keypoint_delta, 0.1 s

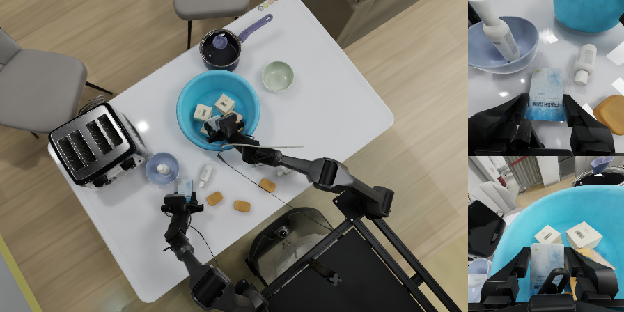R -75 1146 317, -59 54 60, 80 31 51, 55. L -197 1239 48, 0 73 69, 100 0 0, 51. Camera 1258, 0 99 16, 100 0 0

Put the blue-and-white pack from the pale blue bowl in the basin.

R498500501487490494506494513 L501493498495501500507501500
